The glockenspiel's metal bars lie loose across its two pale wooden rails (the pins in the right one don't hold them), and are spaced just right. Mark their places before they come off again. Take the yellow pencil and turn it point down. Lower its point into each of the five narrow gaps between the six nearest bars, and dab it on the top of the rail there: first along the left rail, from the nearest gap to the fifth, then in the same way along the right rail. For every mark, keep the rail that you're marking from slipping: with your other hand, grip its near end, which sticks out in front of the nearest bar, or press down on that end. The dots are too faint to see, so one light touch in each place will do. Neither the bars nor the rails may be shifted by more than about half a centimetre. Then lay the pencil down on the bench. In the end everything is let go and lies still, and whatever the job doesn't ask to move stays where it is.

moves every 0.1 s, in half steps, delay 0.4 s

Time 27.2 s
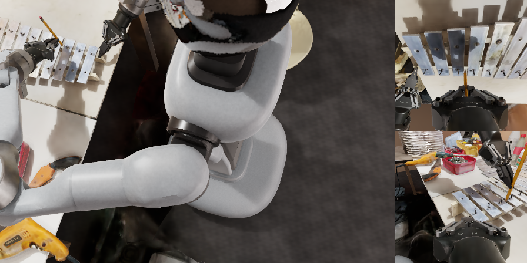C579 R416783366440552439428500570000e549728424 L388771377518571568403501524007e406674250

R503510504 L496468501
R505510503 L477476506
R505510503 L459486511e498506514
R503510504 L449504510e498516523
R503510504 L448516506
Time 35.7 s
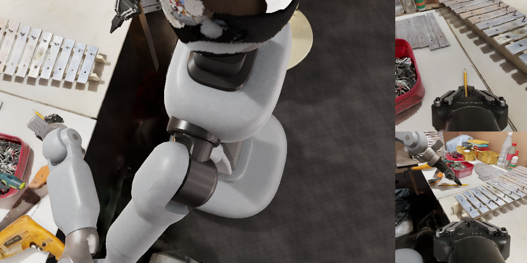C579 R430765379441553439429500570000e562709432 L370795317448574543562499578007e442710204

L491494497
L491494497
L491494497
L491494497
L494494499
L496496501
hold
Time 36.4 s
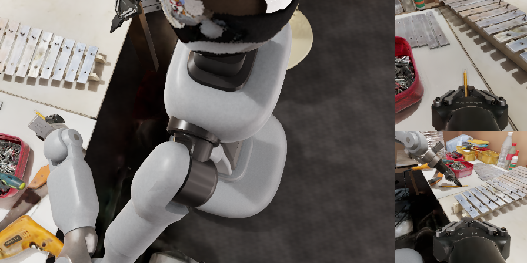C579 R430765379441553439429500570000e562709432 L370797317447573543562499578007e441709205

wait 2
L500498502500500500525
L500498502500500500524
L500500502500500500520
L502500502500500500506
hold
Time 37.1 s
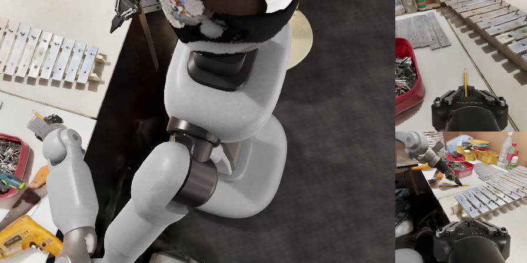C579 R430765379441553439429500570000e562709432 L369796317447573542562499579008e441709205

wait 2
L500496500
L500492500
L505470495
L509450490
L518428487
L529420481
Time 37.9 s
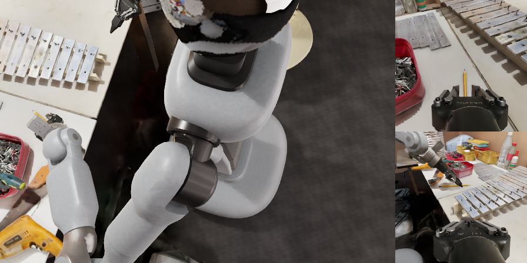C579 R430765379441553439429500570000e562709432 L369796317447573542562499579030e441708204

L528432483e507452466
L525448490e502458475
L515474495
L506490501
hold
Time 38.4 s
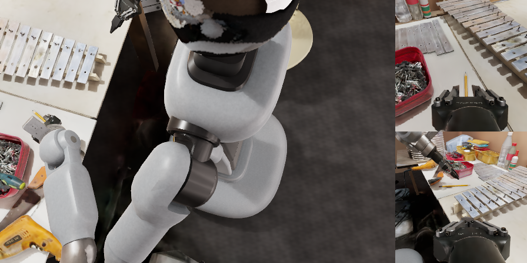C579 R430765379441553439429500570000e562709432 L373782312447574542561500579030e443702198

hold
hold
hold
hold
hold
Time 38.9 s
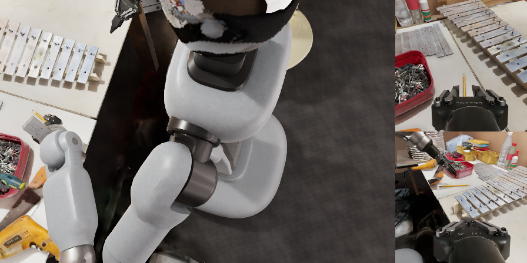C579 R430765379441553439429500570000e562709432 L376777312447573542562500579030e443697196

hold
hold
hold
hold
hold
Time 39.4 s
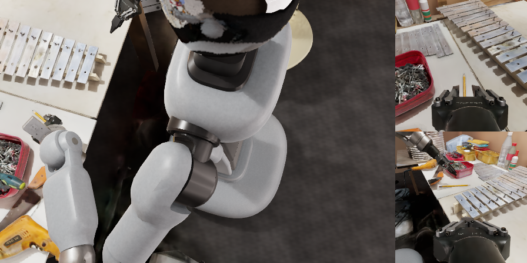C579 R430765379441553439429500570000e562709432 L375777312447573542562500579030e443697196

hold
hold
hold
hold
hold
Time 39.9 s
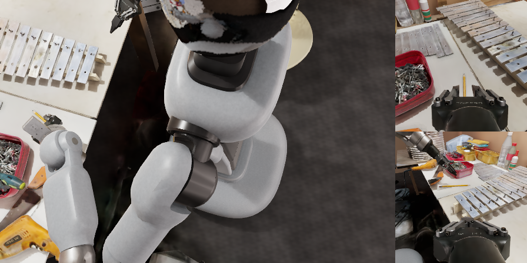C579 R430765379441553439429500570000e562709432 L375777312447573542562500579030e443697196

done
